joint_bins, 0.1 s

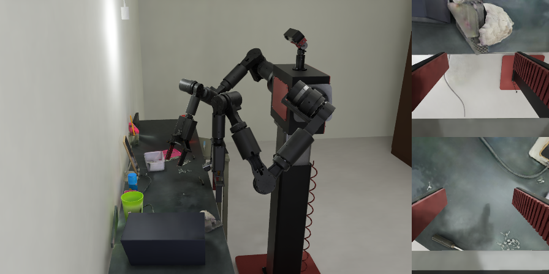R joints -30 100 76 -70 15 93 16, 532 101 102, 35 25 -90, 57 -82 0, 86. L joints 50 71 -95 -113 -47 143 -49, 376 471 121, 1 2 -100, -1 -100 -2, 86. Camera 548 1776 839, -9 -93 -34, -100 10 0

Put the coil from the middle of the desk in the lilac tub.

135 133 125 147 134 113 117 255 128 128 128 128 128 128 128 255
